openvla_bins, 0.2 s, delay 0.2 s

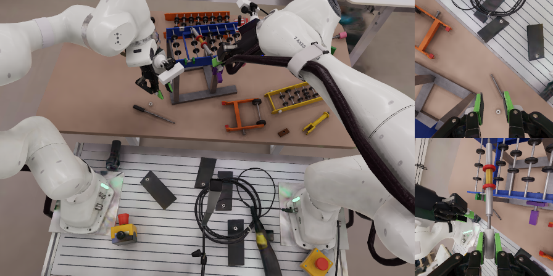R 34 -221 887, -68 19 71, 72 -2 70, 14. L -135 -146 958, 20 60 78, -71 64 -31, 30. Camera 1010, 1 -40 -92

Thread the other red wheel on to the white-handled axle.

113 130 134 127 132 140 0 110 125 161 110 145 130 90
